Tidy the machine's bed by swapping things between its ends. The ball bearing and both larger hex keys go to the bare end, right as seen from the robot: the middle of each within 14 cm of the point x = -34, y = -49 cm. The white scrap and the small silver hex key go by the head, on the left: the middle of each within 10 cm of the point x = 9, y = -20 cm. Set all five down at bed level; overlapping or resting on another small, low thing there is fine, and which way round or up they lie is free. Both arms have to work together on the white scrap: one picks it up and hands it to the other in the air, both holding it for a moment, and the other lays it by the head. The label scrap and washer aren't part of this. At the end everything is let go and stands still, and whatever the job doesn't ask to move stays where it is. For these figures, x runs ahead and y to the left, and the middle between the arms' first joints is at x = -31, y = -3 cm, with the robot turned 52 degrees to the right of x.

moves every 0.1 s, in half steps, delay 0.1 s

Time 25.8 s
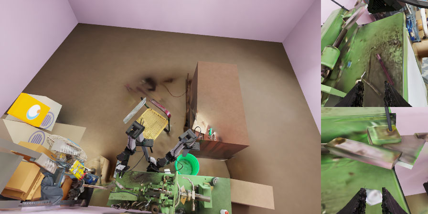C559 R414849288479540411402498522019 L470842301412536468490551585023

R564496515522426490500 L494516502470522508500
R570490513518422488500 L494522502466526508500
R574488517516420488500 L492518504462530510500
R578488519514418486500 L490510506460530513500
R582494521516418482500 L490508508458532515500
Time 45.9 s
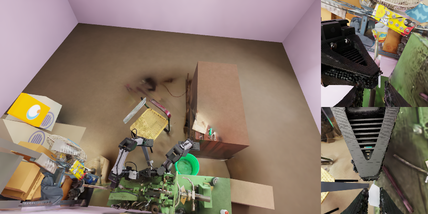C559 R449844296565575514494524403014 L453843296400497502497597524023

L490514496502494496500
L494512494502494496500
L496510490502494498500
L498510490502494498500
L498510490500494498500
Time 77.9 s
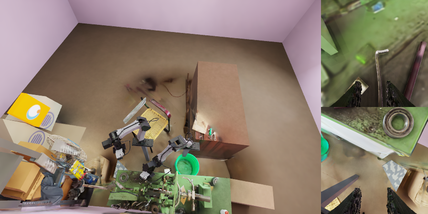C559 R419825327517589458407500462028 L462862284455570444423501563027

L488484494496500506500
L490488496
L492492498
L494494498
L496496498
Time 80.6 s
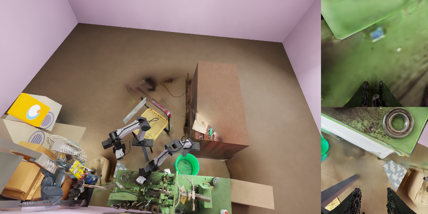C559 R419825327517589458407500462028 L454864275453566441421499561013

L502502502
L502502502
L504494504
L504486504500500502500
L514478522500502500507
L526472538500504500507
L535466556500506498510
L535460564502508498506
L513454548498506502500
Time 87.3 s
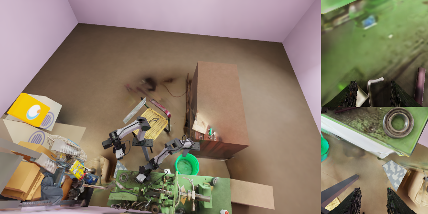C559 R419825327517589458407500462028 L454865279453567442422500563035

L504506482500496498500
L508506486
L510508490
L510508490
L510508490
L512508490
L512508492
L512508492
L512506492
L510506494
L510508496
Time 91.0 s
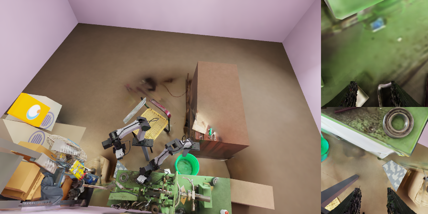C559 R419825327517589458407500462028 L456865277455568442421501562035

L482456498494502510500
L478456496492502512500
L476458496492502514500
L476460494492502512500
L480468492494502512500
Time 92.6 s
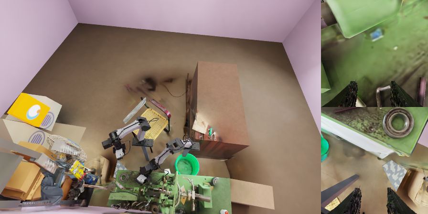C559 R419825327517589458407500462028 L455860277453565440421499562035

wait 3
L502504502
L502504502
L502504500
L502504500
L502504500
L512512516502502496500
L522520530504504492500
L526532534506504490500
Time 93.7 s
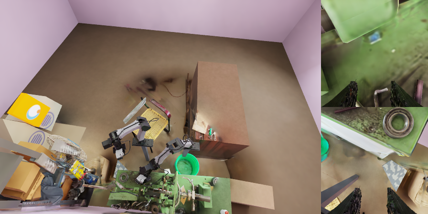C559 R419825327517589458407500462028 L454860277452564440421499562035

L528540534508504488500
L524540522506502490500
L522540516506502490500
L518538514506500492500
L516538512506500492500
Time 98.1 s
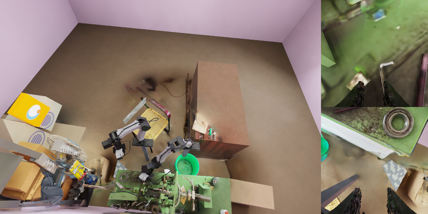C559 R419825327517589458407500462028 L461863282455569443422501562022

L488522516
L486526514502504496500
L486528514502506496500
L486530514502506496500
L486530514502504496500
L486530514502504496500
L488530514502504496500
L486530514502504496500
L486528514502504496500
L486530514502506496500
L488528512
L492522506
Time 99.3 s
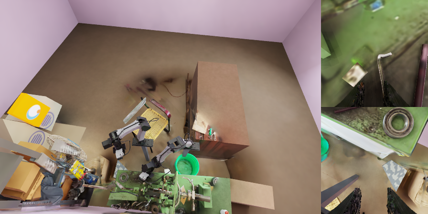C559 R419825327517589458407500462028 L460865284456570444422501563021

L496516502
L498516502
L500516502
L504514502
L506510502
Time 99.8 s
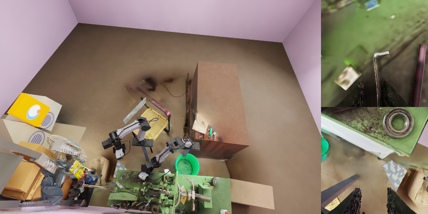C559 R419825327517589458407500462028 L459866284455569444423501564021

L506510502
L506510502
L506510502
L506508502
L506508502
L506508502
L506508502
L506508502
L504508502
L504508502502500498495
L504508504502500498495
L504508504502500498494
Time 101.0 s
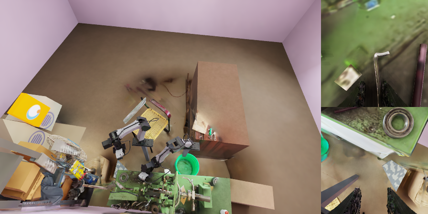C559 R419825327517589458407500462028 L459866283455569444423502564018

L502508504502500498495
L502508504
L502508506
L502508506
L502508506
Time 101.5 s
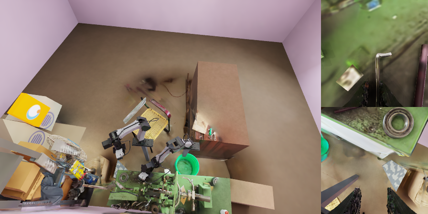C559 R419825327517589458407500462028 L459866283456569443423502563013

L502508506
L502508506
L502508504
L502508504
L502508506
L502508506504500500495
L502508506504500500495
L502508506504500500495
L502508506504502498495
L502508506
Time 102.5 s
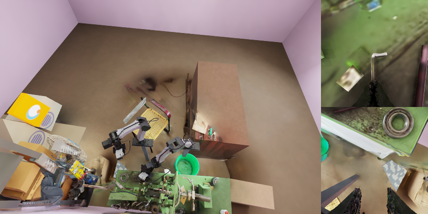C559 R419825327517589458407500462028 L459866283456569443423502563004

L502508506
L502506506
L502506506
L500494506502500502507
L500482506500500504500
L502466508500502506500
L506452510498502508500
L510438516496502510500
L514422520496502512500
L510422512494500512500
L500424504492498512500
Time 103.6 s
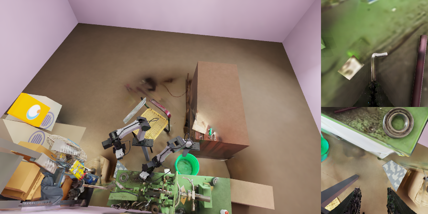C559 R419825327517589458407500462028 L462866286455571445424502565003

L492422496488498514500
L490422494488498516500
L490424494488498516500
L490424494488498516500
L486424492488498516500
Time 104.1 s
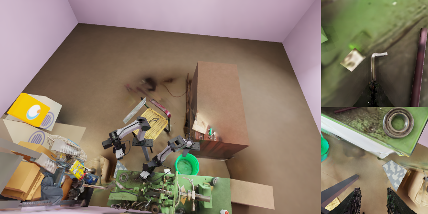C559 R419825327517589458407500462028 L463866287456572446424502565003

L482428490488498516500
L484442488490498514500
L490464490492498510500
L494482490496498506500
L494488490496498504500
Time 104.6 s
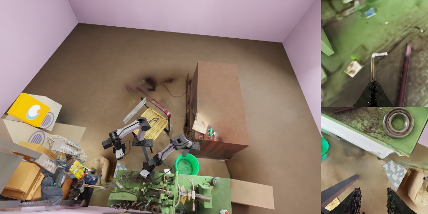C559 R419825327517589458407500462028 L462858287452568445424500565003

L494488490496498504500
L494490490496498504500
L494490490496498504500
L496492492
L498494494
L498496494
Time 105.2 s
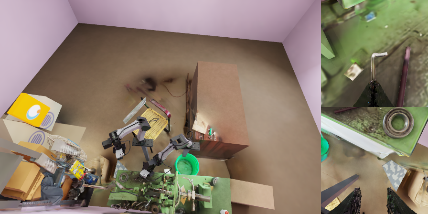C559 R419825327517589458407500462028 L461857286451567444424500565003

L498498496
hold
hold
hold
hold
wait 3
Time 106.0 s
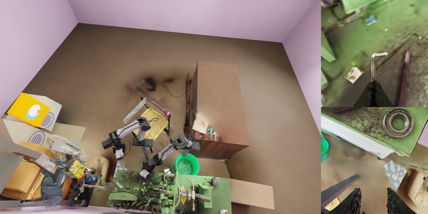C559 R419825327517589458407500462028 L461856286451566443424500565003

L502504500
hold
L514498514
L528494528500504500500
L565482557498510500500
L597470585496514500500
L621464592496514500500
L625464590494514502500
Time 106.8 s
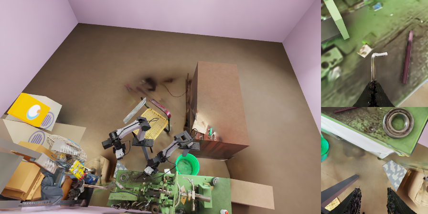C559 R419825327517589458407500462028 L472853293451566443425500566003

R512506486496502498500 L637480578496510502500
R526512474492504496500 L651498570498506500500
R557528443484510494500 L659510558500502498500
R583536417474514494500 L667518546502498496500
R593540395466520492500 L671532538506496492500
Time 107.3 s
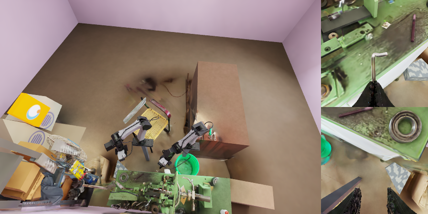C559 R426829323520588457407502462028 L501843305447557438424500565003

R582536383460526493500 L672546536510496486500
R568534373456530493505 L668562532516496482500
R560532367454534493505 L660574534522500480500
R548530363452536495500 L640590522528506478500
R538526357450536497500 L614594513532514484500
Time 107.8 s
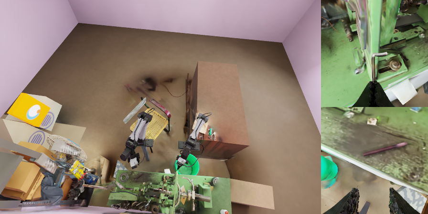C559 R450844308525580445407505465033 L539837301460549422412503547003

R532520354446536499500 L574598491534524490500
R532516352444536499500 L544582469526530498500
R520510364448532501500 L515556448512534502500
R510498372448528501500 L513520420492528504500
R497478390452524503500 L507512420482522502500
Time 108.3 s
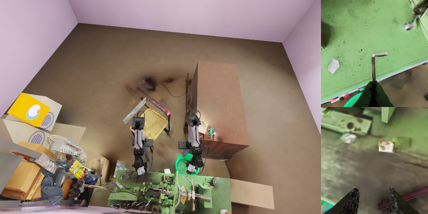C559 R463861292521573435404504473033 L560857295467571438410497544003

R493474414458518503500 L499522432484518502500
R491462438464514502500 L491526456488516502500
R489462454470512502500 L490524470492514502500
R492464466476510502500 L488506482490512504500
R494472474480508502500 L486498490492512504500
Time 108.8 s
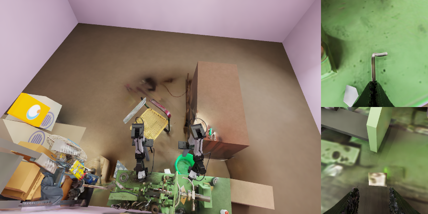C559 R463862282517564425402501479033 L562863284466570437412501548003

R494478480484506502500 L484498500496510506500
R494480480486506504500 L484502506500510506500
R494484484488506502500 L482506508502510508500
R496486488490504502500 L482506510502510508500
R496488490492502500500 L484506508502510508500
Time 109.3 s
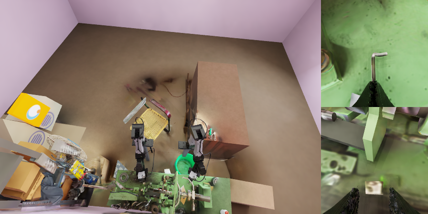C559 R462860280515561422402499481033 L562863283465568435413503549003

R500492494 L488504508500506506500
R500496496 L494502506
L498502504
L500504504
L500504506
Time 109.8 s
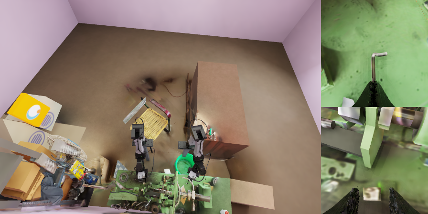C559 R462859279514558420402498482033 L560863283461566436415500552003

L502506506
L502506506
L500506506
L500506506
L500506506
L498506506
L500504504
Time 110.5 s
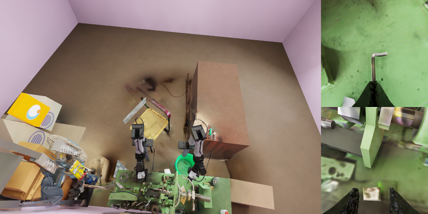C559 R462859279514558420402498482033 L561863283461566436415500552003

hold
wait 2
R504514494504500502500 L498512500506502500500
R508526486510498502500 L496522502510502500500
R508530482510498502500 L494524500510502502500
R510518474506498500500 L494514496506502500500
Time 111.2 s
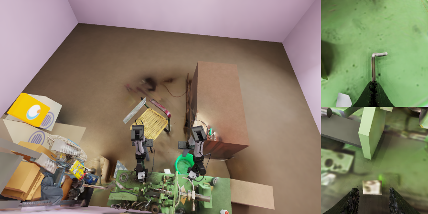C559 R462863280514563423402499482033 L560866285461569439415497552003

R508506474502498500500 L498500492502502500514
R508504478502498500500 L500498492502502498509
R508506486 L500498492
R506510490 L500500492
R506510494 L498482492498502500500
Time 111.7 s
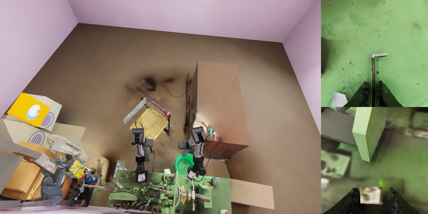C559 R462866277514564424402499481033 L560867285460569440415496552013

R506510498 L494466496496506504500
R506510500508498502500 L476458500488512510500
R506510500508498502500 L460450501480518518500
R506510500508498502500 L442456499474522522500
R506510502508498500500 L436464497470524524500
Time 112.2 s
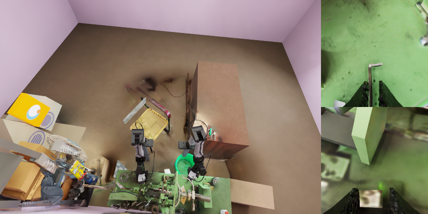C559 R463866276514563424402499481033 L558863283455565438417496556013

R504510502508498500500 L430472485468524526500
R502510506506500500500 L432478469470524528500
R502510506 L439480453472520526500
R502510508 L445472441470518522500
R502510508 L449466429470514518500
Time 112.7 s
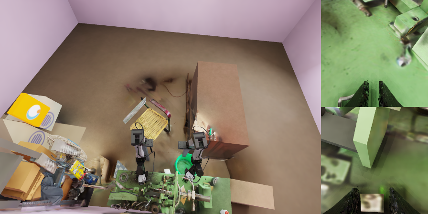C559 R463866275514564425402499481033 L547864281440551439426491566013

R500510508 L451464419470510514500
R500510508 L457470433476506510500
R500508508 L465478448482504508500
R500508508 L480480468488502506500
R500508508 L490482478490500504500
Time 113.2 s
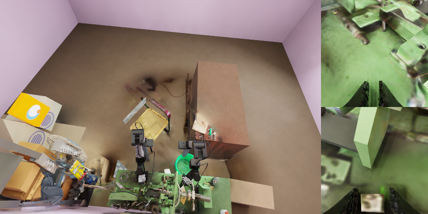C559 R463866275514564425402499481033 L540864270433541438430494572013

R500508506 L494482486492498504500
R500508506 L494486488494498502500
R500506504 L494488490
R500506504 L494490492
R500506504 L498492490
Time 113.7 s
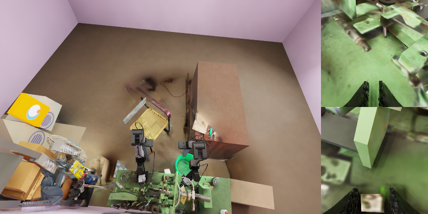C559 R463866275514564425402499481033 L539862269432539438431494572013

R500506504 L500494492
R500506504 L502496492
R500506504
R500506504
R500506504
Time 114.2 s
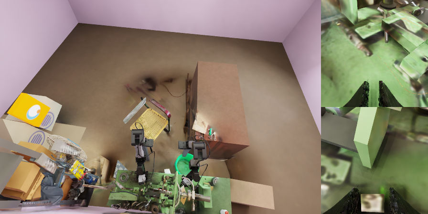C559 R463866275514564425402499481033 L539861267433538436430495571013

R500506504
R500506504
R500506504502500500495 L480508490500506500500
R500506504502500500495 L462514480500512500500
R500506504502500500495 L450520469500516500500
R498506504502500500495 L448522465500516500500
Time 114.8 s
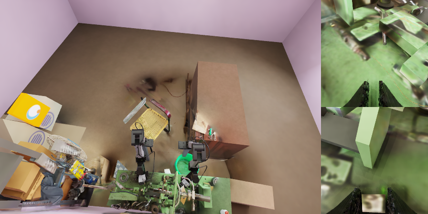C559 R463866275514564425402499481029 L535863265430538439433496574013

R498506504502500500495 L450520467498514500500
R498506506504500500495 L446518473498514500500
R492506502502502502495 L444506477496516502500
R486504498502504502500 L440508483498516500500
R478504492502506502500 L446508491500514500500
